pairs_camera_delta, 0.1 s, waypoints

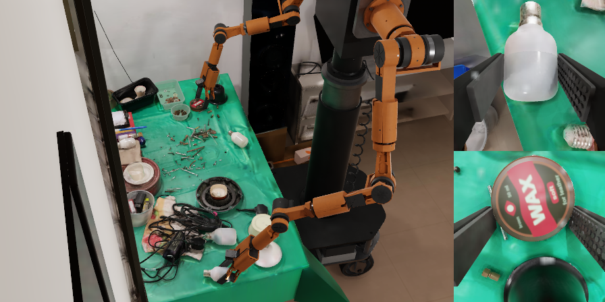R -114 -211 2493, -27 78 57, -44 -62 64, 68. L -16 404 1852, -53 57 63, 9 -70 71, 48. Base. Camera 1616, 0 -71 -70

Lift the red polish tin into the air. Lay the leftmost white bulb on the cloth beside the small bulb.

R: rotation rx=+0.0 ry=+0.0 rz=+0.2 grip=-7 | L: position x=+1 y=-1 z=-1 rotation rx=-0.1 ry=+0.0 rz=-0.1 grip=-11 | base forward=+0 left=+0 turn_left=+0.0
